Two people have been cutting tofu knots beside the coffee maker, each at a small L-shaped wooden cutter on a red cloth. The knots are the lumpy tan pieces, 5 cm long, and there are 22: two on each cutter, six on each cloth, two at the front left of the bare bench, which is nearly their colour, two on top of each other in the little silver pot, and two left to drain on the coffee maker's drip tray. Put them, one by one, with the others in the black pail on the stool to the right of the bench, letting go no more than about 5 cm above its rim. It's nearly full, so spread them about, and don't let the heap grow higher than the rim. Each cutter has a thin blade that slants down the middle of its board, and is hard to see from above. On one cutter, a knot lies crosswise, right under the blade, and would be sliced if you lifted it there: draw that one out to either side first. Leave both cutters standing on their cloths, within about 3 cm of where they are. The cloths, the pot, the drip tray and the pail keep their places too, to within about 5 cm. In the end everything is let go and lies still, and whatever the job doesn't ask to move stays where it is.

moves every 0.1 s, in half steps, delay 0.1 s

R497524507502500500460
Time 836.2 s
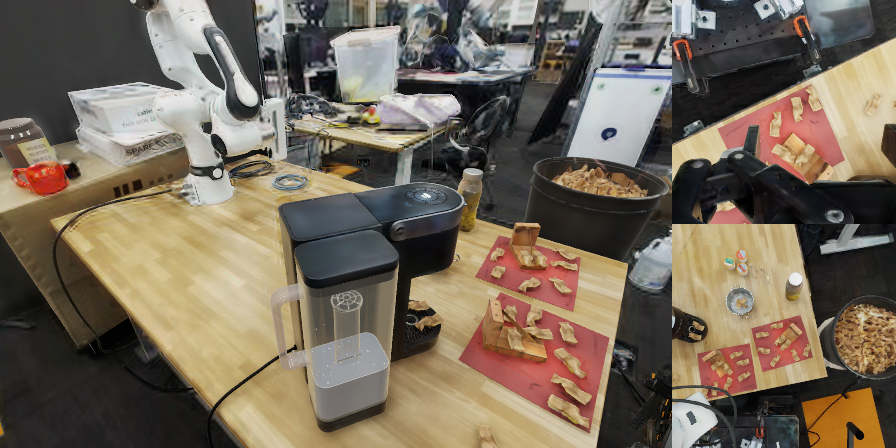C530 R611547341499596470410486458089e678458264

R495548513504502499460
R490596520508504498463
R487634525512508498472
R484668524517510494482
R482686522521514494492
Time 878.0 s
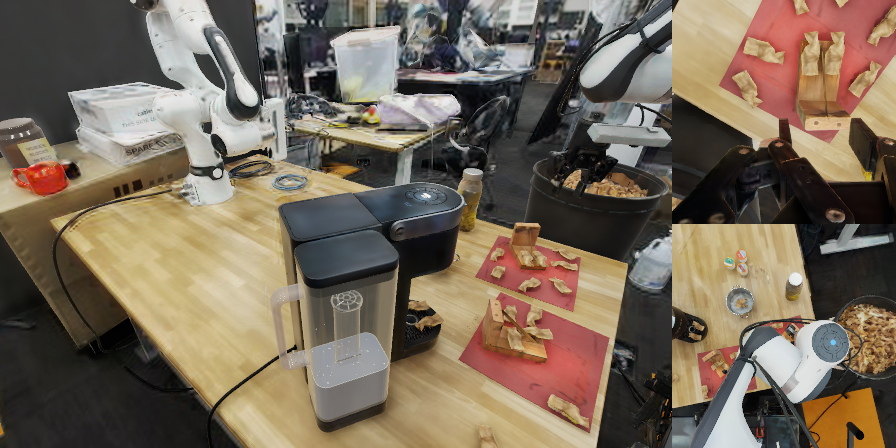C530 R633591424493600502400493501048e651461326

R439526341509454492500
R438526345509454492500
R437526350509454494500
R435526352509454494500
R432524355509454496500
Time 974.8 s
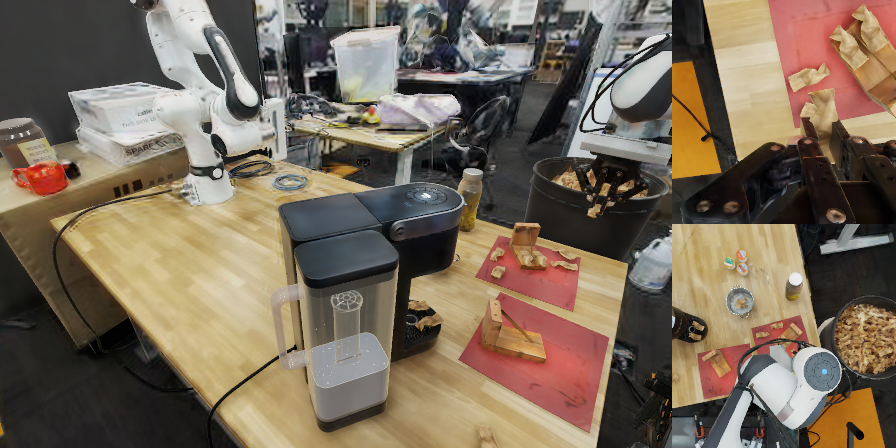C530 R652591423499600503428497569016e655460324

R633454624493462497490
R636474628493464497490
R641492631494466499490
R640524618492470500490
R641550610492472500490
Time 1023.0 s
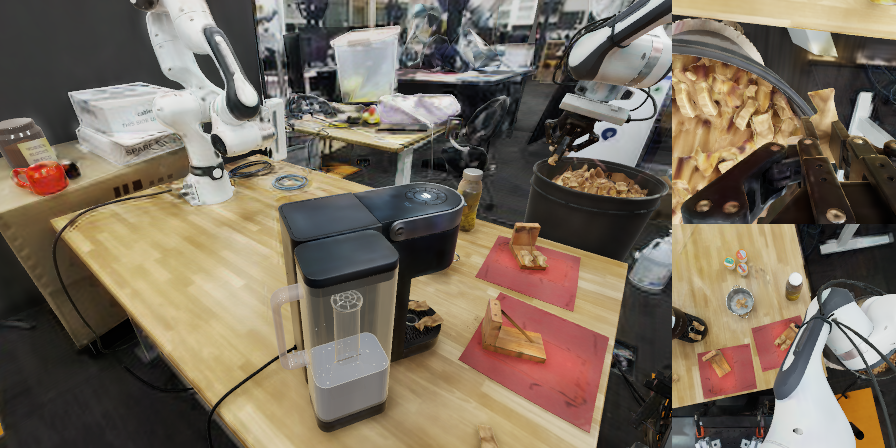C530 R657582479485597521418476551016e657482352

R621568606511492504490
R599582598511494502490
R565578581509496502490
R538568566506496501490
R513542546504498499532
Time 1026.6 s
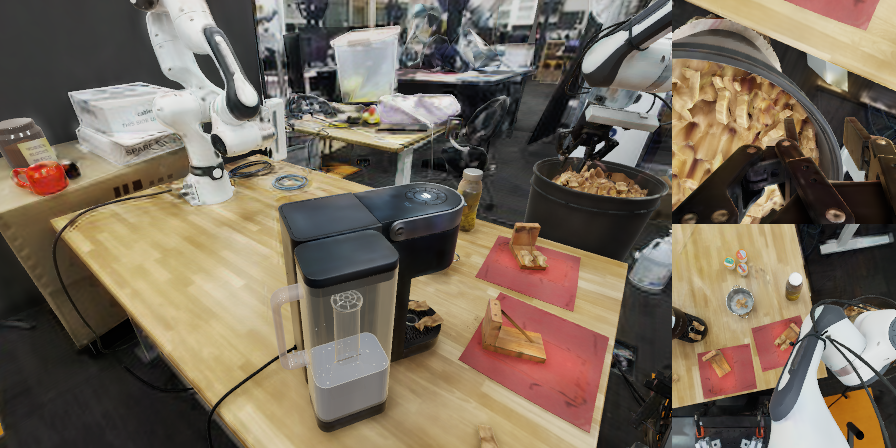C530 R651587457491599511403488523041e656472343

R405570315493450485500
R409590331493452487500
R411600343494456489500
R424604368496462493500
R435604391497468495500
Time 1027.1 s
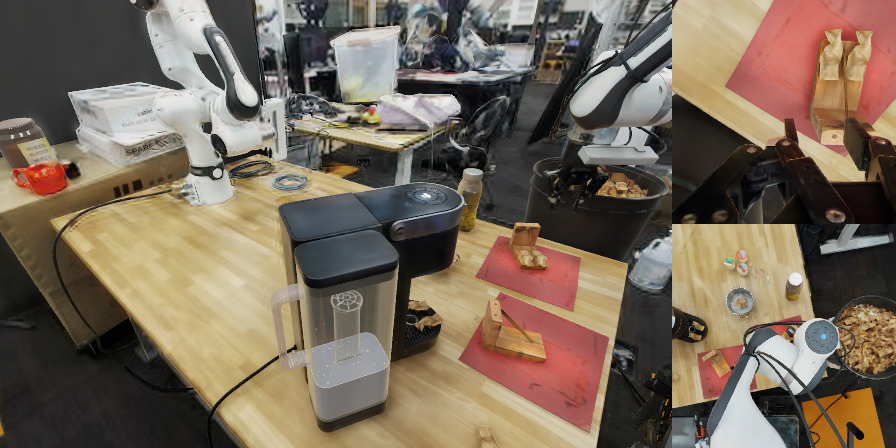C530 R634605427499600500400499499041e650467336

R457588427500476498500
R473576457502482500500
R484548483504488501500
R491526496507492503500
R490508502507494503500
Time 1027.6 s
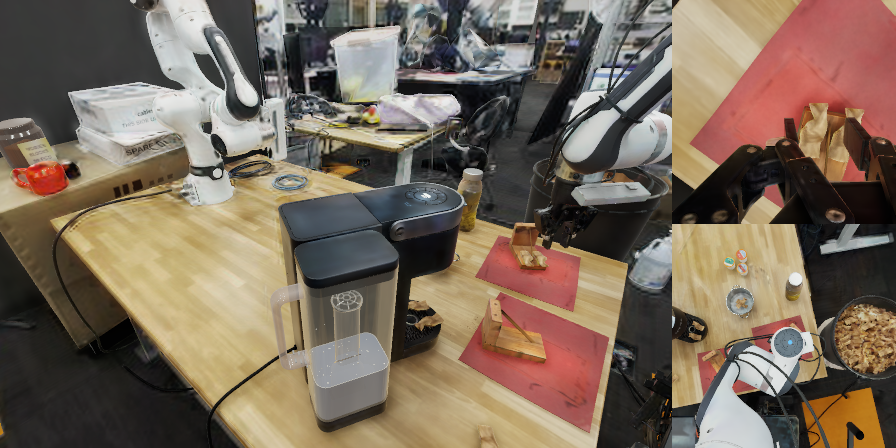C530 R629618417501600497400501491041e646469338

R490500502507494503500
R490498502505494503500
R490498502505494503500
R491498498505494503500
R493500497503494504500
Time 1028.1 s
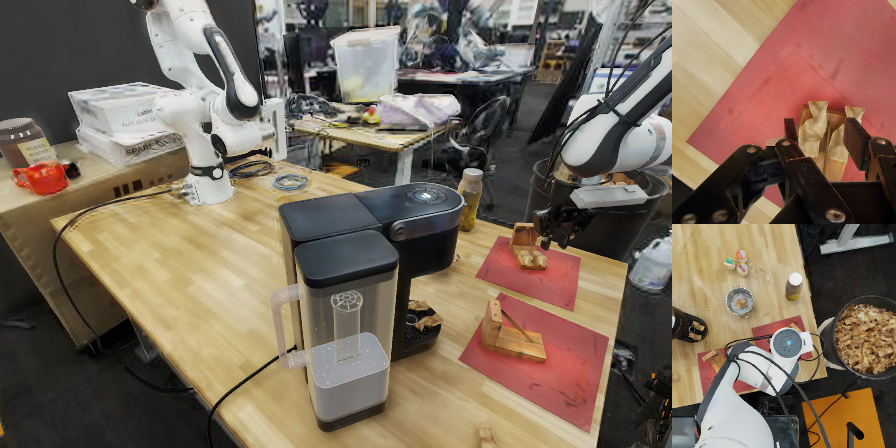C530 R628618418501600500401501489041e646470339

R499500494
R501498496
R504496497
R502494500
R500494500
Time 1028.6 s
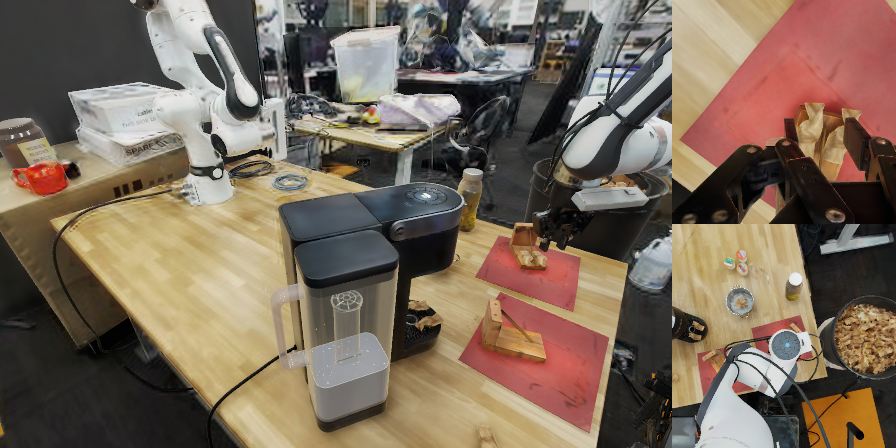C530 R628618418500600500401500487041e646470339

R498494498
R498496498
R497498496
hold
hold
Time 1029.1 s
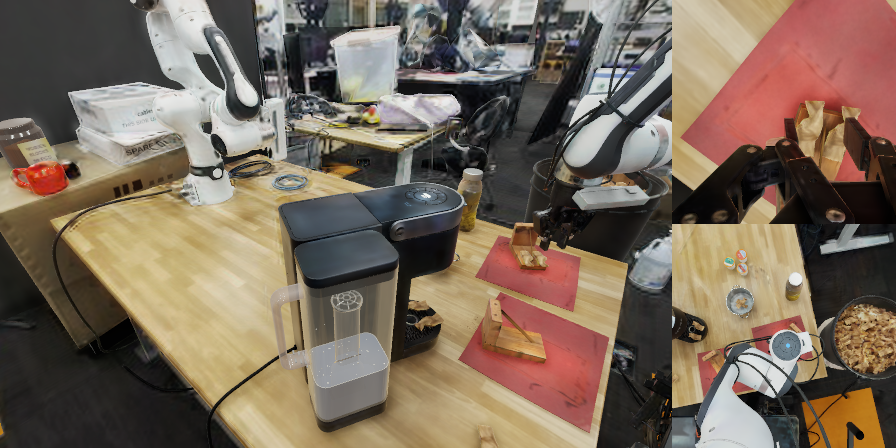C530 R628618418500600500401500487041e647469339

hold
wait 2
R500506500
R500512502
R498516502
R499522504500498500500
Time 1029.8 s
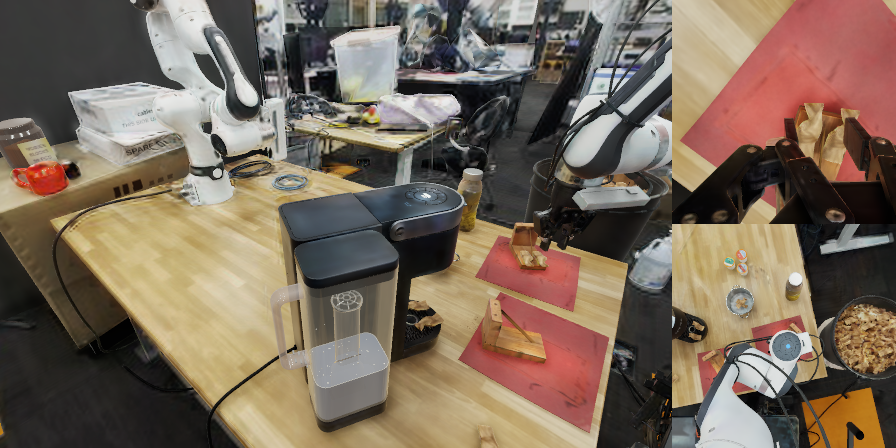C530 R628618417499600500401499488041e647469339

R499528506
R498532509500496500500
R498536511
R497536513
R497538515
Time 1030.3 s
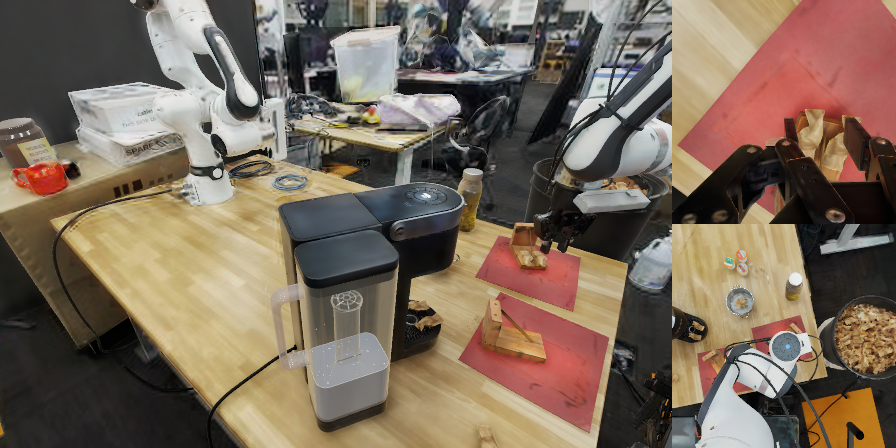C530 R628621416500600499401499486041e646470340

R497538517
R497538517
R498540519
R496540519
R496540521
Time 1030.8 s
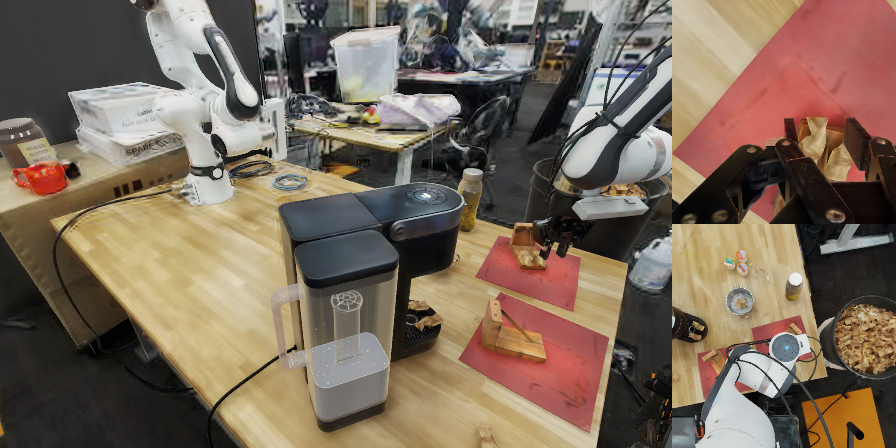C530 R628624416500600499401500486041e646472341

R496538521
R497538523
R497538523
R497536523
R496532521
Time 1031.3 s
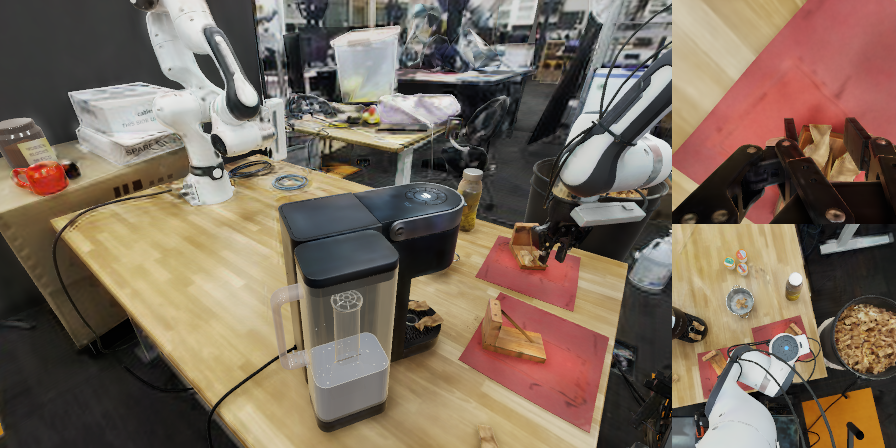C530 R629627416500600499401500486041e646473343

R496526521
R496522519
R495520517
R496520519
R498520519
R498520519
R498520519
R497518517
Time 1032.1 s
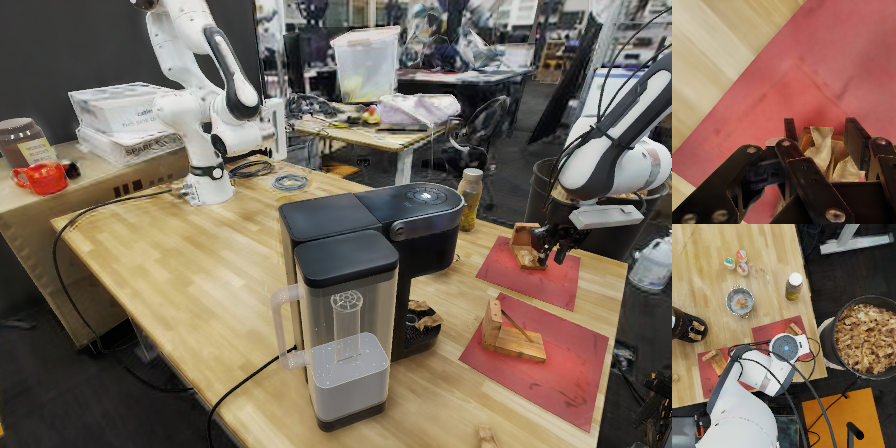C530 R628629416500600499401500486041e645475345

R497514513
R498508509
R499502504
hold
R500496498
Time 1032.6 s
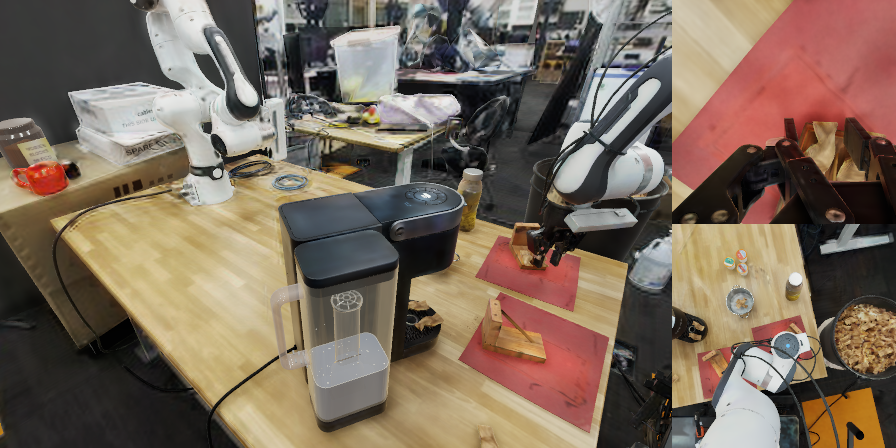C530 R628631418499600500401499486041e645477347

R501496496
R501496496
R501496496
R501496496
R501496496
R501496496
R501496496
R501496496
R501496496
R501496496
R501496496
R501496496
R501496496
R501496496
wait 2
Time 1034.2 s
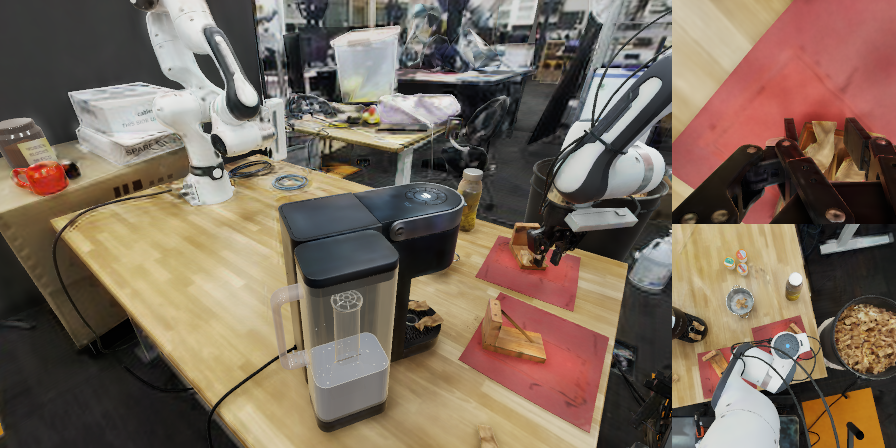C530 R628630418499600500401499486041e645477346

hold
hold
hold
R500502502500500498460
R500502502500500498460
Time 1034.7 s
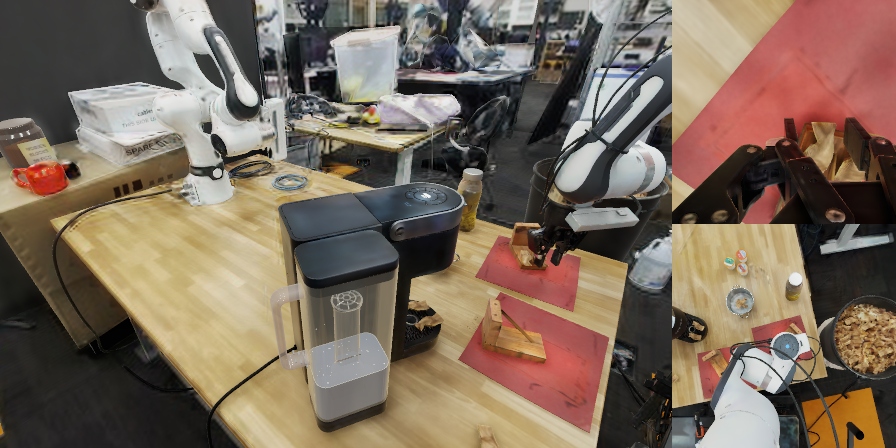C530 R628630418499600500401499486033e645476346

R500502502500500498463
R500502502500500498472
R500502502500500498482
R500502502500500498487
R500502502500500498487
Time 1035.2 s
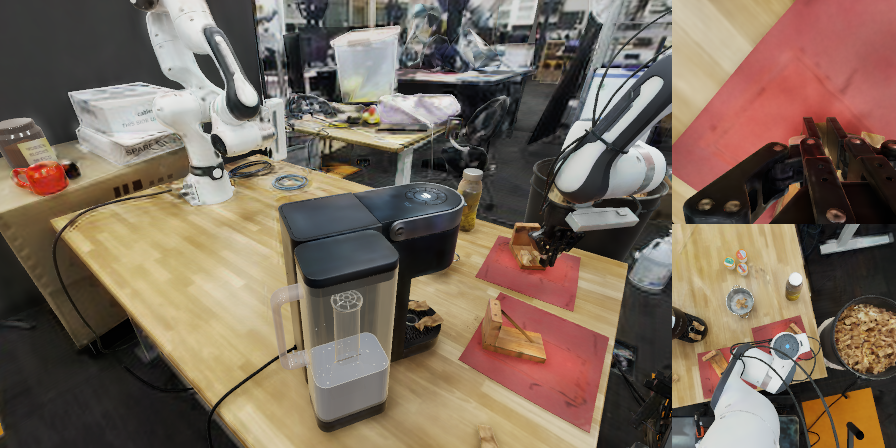C530 R628630418499600500401499485013e645476346

R500502502500500498488
hold
hold
hold
hold
R508478500
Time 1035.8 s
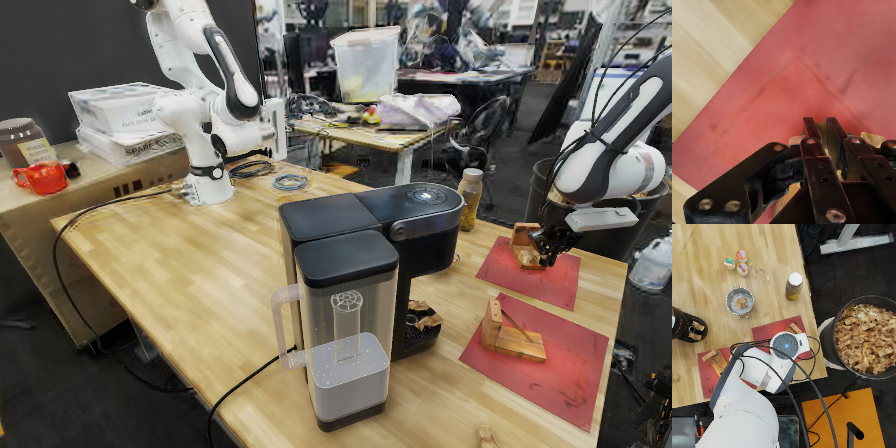C530 R628630418500600500401500485013e645475345

R514454499
R531408510502502502490
R545368519504506501490
R565340538507508505490
R580326551509510506490
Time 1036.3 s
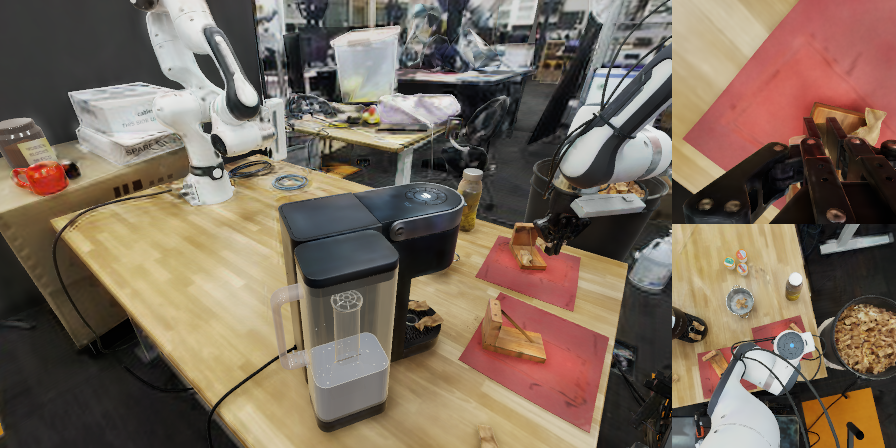C530 R633618422500600502401501488013e648471340

R593332567512512508490
R598344580512514508490
R603372595512516510490
R606396609515518511490
R611430622515518515490
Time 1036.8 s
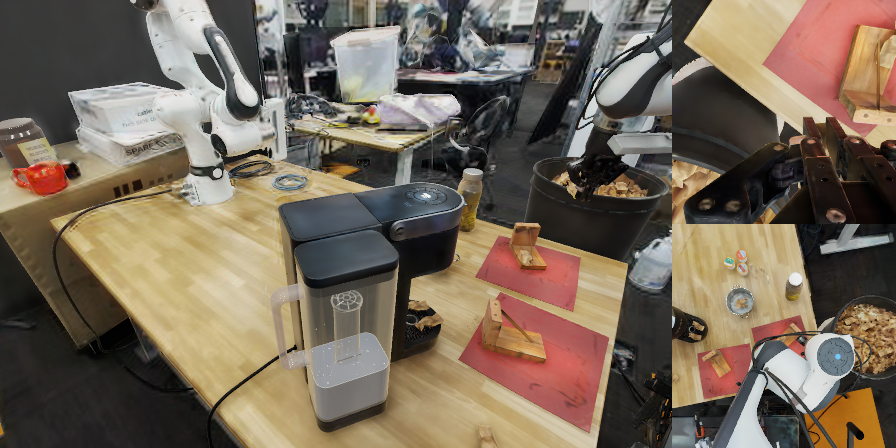C530 R653589438499599511400499500013e656463331

R617454633515518515490
R621484645515518515490
R625508654515518515490
R626530658513516516490
R627542662513516516490
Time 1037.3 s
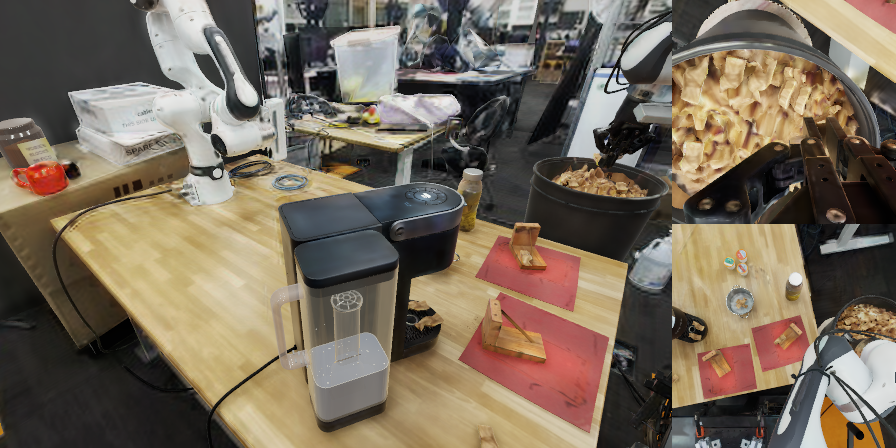C530 R677580460496597523401492515012e663469339

R627554664513514516490
R627562664513512516490
R615572652513508516490
R602580641513506514490
R572578612511502512490
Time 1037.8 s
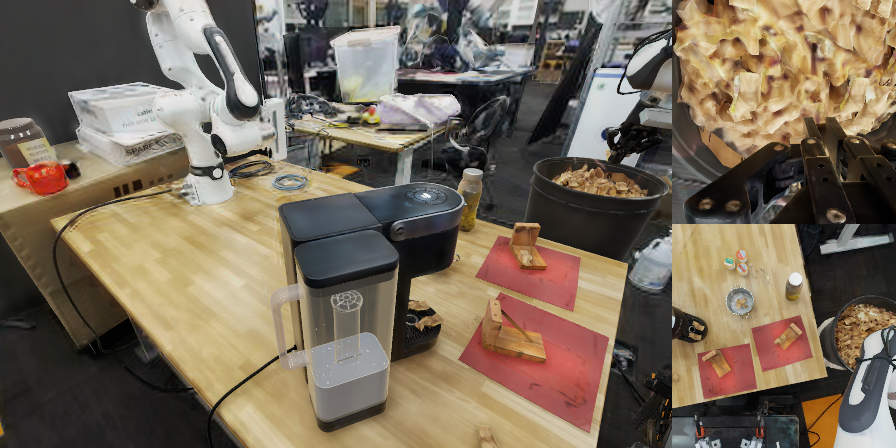C530 R701589483494596529404487525012e671487355

R548572588509500513490
R523550563508498511536
R507528545508498511536
R500510531506496509535
R498502521506496509525
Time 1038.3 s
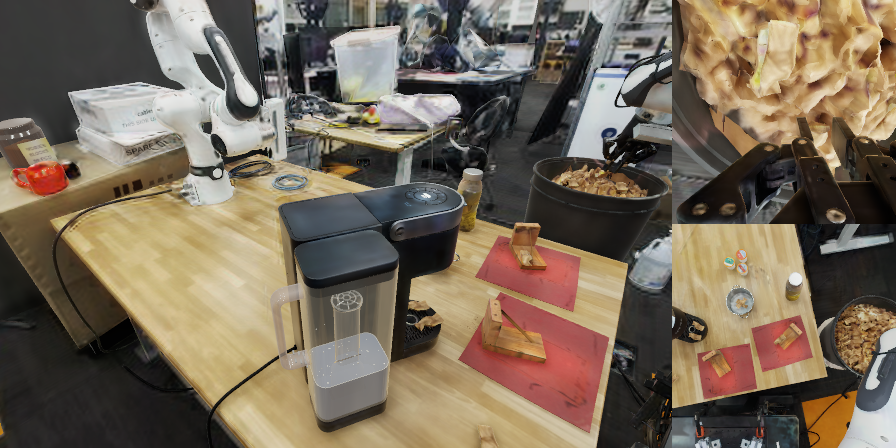C530 R707598492493595531405485526032e677502363

R499502515504496509516
R500506510504498509507
R504508507504498507500
R505510505
R502506502
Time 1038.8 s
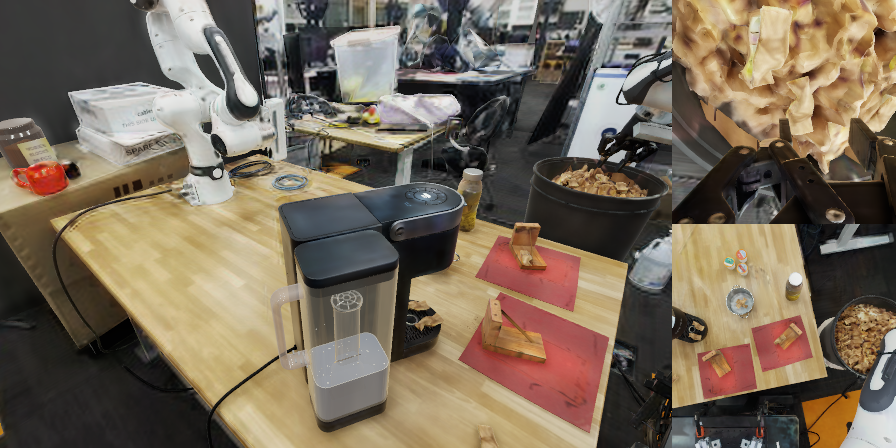C530 R707597494490594532405481525048e678504363

hold
R494498501
R496496501
R498496498
hold
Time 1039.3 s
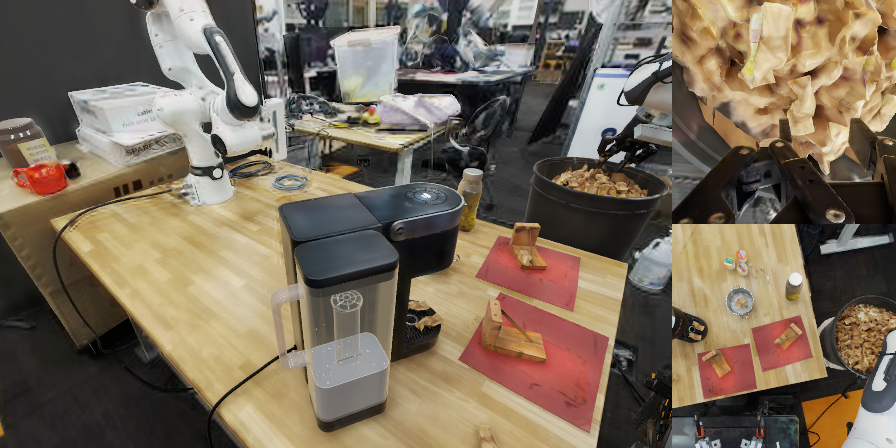C530 R706598494489594533405480524048e678505363

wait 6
R501500496
R501500496
R501500496
R501500496
hold
hold
hold
hold
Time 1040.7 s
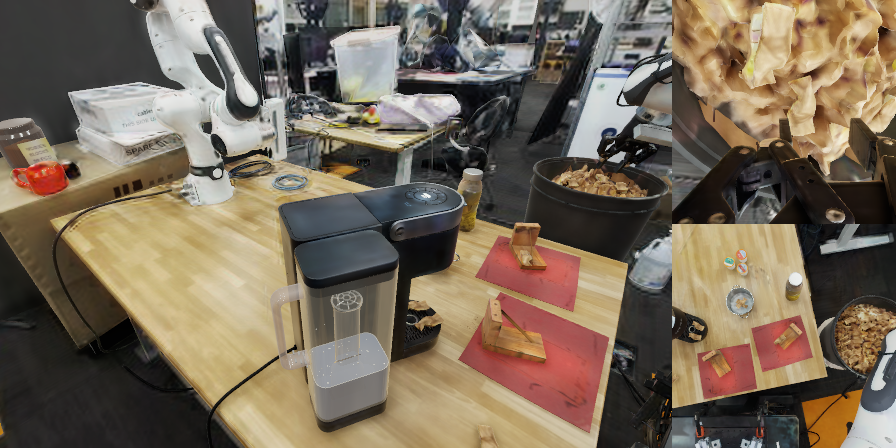C530 R706598494489594533405481524048e678505363

hold
hold
hold
hold
hold
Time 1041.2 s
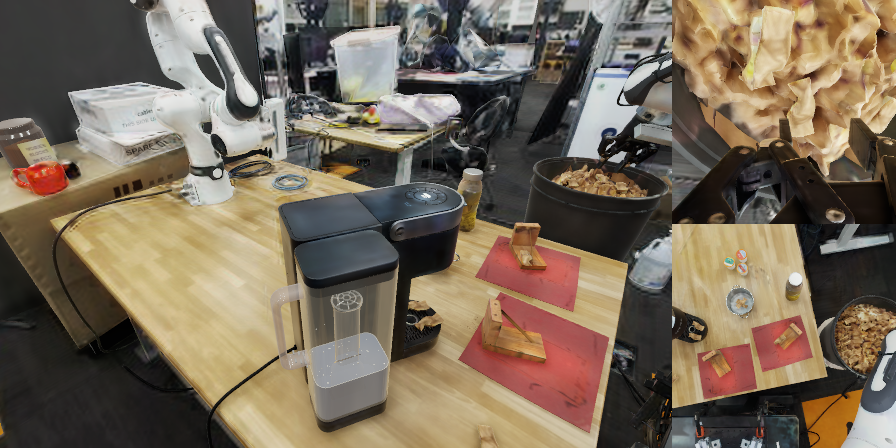C530 R706598494489594532405481524048e678504363

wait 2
R491486487
R480472473498500498500
R450456445
R424444419493500497500
R393442393489498496500
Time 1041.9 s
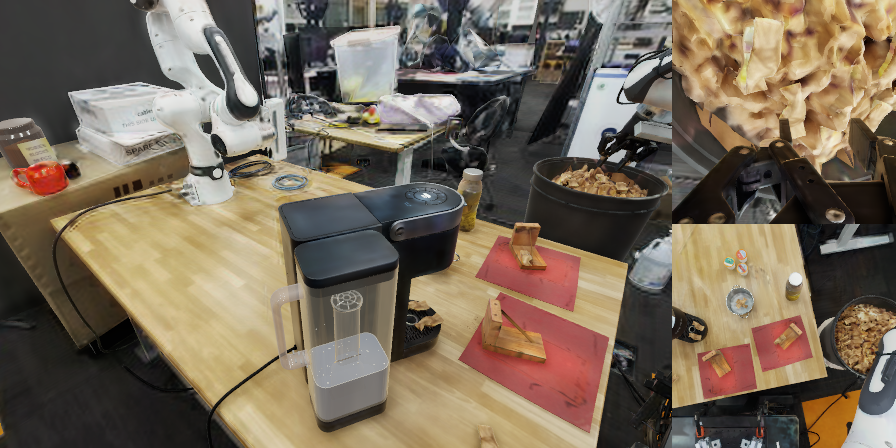C530 R702594490489594532405481524048e675497360

R372446373487498495500
R362456363484498493500
R361464359484498491500
R361474359482496491500
R362480365484496491500
